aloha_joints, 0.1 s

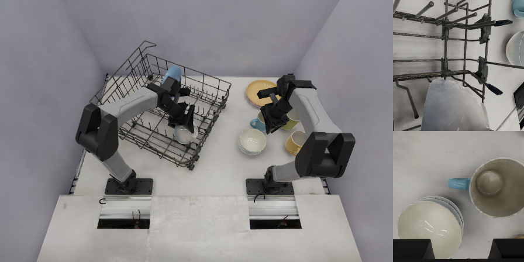R joints -3 80 67 -72 -9 -22, 205 -304 142, 9 15 -99, 34 -93 -11, 19. L joints -31 95 70 -47 31 -15, 218 58 124, -4 -58 -82, -35 -76 55, 61. Camera -191 10 855, 49 0 -87, 0 -100 0
[-0.547, 1.651, 1.215, -0.818, 0.539, -0.266, 0.83, -0.044, 1.390, 1.162, -1.258, -0.154, -0.385, 0.26]

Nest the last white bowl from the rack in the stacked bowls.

[-0.548, 1.642, 1.215, -0.820, 0.552, -0.270, 0.57, -0.044, 1.390, 1.162, -1.258, -0.154, -0.385, 0.59]
